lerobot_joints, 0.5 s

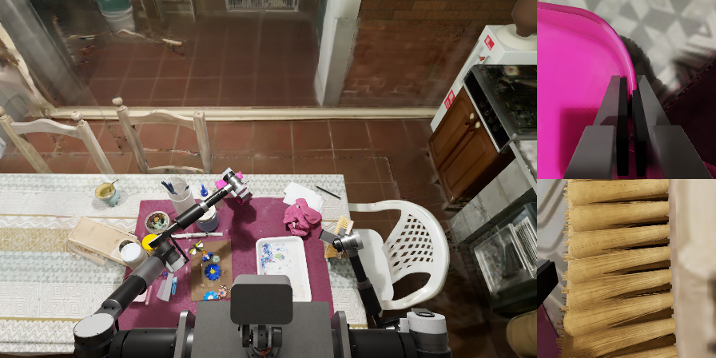R joints 113 -79 -108 -105 -3 102 42, 482 -323 42, 45 -22 -86, -45 -89 0, 76. L joints -138 -97 146 -53 -21 69 2, 739 117 51, 40 -10 -91, -72 -64 -25, 2. Camera -85 -9 1349, 56 0 -83, 0 -100 0
{"right_j1.pos": 113.5, "right_j2.pos": -78.8, "right_j3.pos": -108.5, "right_j4.pos": -104.7, "right_j5.pos": -3.1, "right_j6.pos": 101.5, "right_j7.pos": 42.3, "right_grip.pos": 93, "left_j1.pos": -137.7, "left_j2.pos": -96.5, "left_j3.pos": 145.6, "left_j4.pos": -53.1, "left_j5.pos": -20.8, "left_j6.pos": 68.9, "left_j7.pos": 1.7, "left_grip.pos": 2}

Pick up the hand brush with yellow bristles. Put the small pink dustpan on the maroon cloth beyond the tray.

{"right_j1.pos": 113.4, "right_j2.pos": -78.8, "right_j3.pos": -108.5, "right_j4.pos": -104.6, "right_j5.pos": -3.1, "right_j6.pos": 101.5, "right_j7.pos": 42.3, "right_grip.pos": 92, "left_j1.pos": -135.8, "left_j2.pos": -97.0, "left_j3.pos": 145.9, "left_j4.pos": -56.1, "left_j5.pos": -20.2, "left_j6.pos": 69.6, "left_j7.pos": 4.6, "left_grip.pos": 0}
